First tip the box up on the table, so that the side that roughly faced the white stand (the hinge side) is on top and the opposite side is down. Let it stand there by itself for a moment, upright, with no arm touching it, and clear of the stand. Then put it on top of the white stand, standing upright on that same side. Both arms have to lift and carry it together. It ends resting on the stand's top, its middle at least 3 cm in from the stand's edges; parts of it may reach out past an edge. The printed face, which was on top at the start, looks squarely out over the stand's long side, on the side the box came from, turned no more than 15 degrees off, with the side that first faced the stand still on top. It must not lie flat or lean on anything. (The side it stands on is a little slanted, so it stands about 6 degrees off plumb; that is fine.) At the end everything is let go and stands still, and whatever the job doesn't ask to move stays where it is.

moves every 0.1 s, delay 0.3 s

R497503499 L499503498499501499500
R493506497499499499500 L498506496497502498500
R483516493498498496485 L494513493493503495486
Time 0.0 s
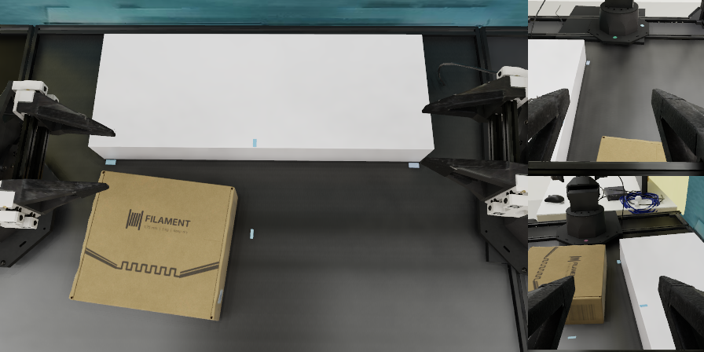C574 R539599290401503514514503599057 L455601284599511500500499400056

R474523488497497495485 L491519489490504493486
R473523487496496495492 L491520488491505494492
R472523487496497495486 L490521489491503496486
R470521488497498496487 L489523491491500498487
R467520484498497496492 L488525490490500499492
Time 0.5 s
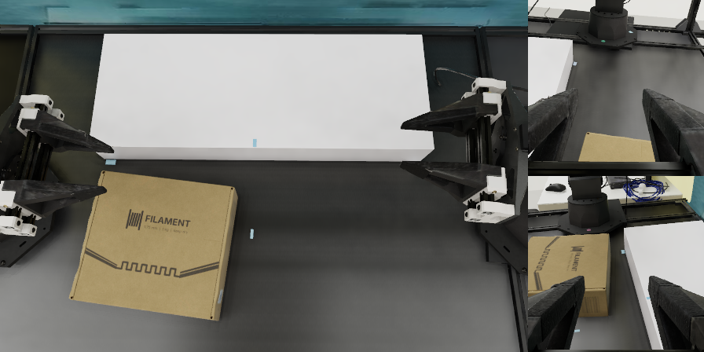C574 R534605288401508512512505599043 L453605281600505496497490401044

R477509488 L492519494492500501500
R477509489499498498490 L492520499494497504490
R473511488499499498490 L490523500495495506490
R475511488499498498494 L490521494495498506494
R474512486500498497490 L489523496496496509490
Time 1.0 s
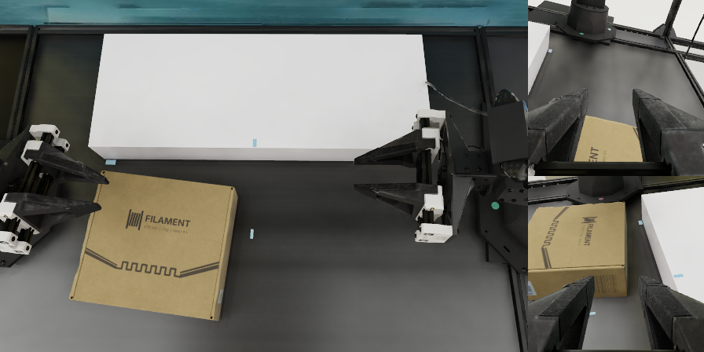C574 R523617284402518509511509599028 L449614278600501495495476403028

R471514486500499497491 L488526500497494512491
R477509487500499498494 L490521497498497510495
R477509486500499498494 L489522499500496513494
R473512485500500497494 L486524501501495516494
R477509486 L488518496500498513500
